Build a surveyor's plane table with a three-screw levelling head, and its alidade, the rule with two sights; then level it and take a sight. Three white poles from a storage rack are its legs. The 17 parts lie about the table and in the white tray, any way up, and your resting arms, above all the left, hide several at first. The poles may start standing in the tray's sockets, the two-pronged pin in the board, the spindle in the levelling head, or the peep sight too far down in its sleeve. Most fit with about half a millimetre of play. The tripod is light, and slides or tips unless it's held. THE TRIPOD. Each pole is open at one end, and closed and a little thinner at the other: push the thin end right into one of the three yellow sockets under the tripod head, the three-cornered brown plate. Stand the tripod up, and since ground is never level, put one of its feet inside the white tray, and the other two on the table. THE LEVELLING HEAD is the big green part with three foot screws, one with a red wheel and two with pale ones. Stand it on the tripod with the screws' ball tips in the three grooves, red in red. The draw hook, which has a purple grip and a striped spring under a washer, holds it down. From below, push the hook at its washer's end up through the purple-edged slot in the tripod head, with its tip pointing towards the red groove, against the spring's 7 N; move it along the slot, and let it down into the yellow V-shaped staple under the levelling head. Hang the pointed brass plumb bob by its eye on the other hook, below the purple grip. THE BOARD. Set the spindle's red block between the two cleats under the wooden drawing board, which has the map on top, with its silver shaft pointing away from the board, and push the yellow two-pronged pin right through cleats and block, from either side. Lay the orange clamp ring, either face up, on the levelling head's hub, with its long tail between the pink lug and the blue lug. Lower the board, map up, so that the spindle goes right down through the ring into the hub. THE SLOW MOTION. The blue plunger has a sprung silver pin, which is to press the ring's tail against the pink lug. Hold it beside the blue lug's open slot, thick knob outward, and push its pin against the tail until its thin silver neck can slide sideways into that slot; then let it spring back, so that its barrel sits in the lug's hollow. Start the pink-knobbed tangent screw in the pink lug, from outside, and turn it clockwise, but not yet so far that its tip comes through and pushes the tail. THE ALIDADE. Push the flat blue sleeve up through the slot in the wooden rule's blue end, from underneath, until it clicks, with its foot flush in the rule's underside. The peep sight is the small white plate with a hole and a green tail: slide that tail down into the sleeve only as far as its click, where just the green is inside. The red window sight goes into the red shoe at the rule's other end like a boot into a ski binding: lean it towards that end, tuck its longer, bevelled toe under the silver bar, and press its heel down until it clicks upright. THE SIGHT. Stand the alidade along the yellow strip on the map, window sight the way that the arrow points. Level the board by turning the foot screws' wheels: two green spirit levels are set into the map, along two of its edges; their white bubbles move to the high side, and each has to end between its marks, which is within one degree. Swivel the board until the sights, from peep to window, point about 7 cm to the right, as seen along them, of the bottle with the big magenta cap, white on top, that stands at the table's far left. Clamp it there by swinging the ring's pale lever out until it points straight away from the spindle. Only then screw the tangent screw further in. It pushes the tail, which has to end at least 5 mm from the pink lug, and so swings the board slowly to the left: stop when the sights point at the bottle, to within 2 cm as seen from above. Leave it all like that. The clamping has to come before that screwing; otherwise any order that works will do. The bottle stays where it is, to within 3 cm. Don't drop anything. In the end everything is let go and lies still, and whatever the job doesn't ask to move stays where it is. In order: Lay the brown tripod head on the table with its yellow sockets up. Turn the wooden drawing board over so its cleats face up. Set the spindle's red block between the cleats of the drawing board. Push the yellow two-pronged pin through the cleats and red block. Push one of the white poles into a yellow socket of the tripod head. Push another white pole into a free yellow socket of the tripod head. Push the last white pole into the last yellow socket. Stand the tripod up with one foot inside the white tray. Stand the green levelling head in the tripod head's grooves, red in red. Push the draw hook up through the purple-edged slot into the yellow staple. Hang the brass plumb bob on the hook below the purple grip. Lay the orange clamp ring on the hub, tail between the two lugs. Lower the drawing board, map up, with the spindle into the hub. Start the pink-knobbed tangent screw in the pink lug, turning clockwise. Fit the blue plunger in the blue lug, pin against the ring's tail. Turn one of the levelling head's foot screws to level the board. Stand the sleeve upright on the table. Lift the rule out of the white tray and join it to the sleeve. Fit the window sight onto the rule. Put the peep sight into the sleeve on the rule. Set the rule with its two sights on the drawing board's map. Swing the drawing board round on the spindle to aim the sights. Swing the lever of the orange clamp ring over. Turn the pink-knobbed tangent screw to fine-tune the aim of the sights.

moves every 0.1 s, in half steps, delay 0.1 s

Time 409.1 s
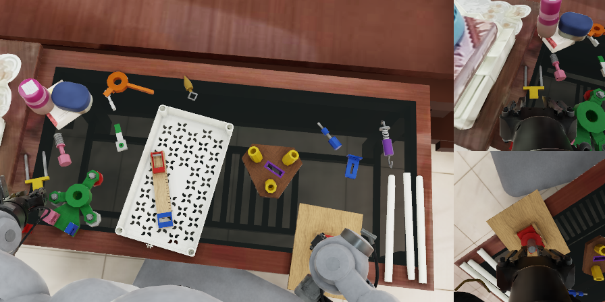C573 R556783280515597519424499565020e593687193 L387789315491588547598500520038e359641279

L500508508
L499508504
L500512506
L500514508
L500512508
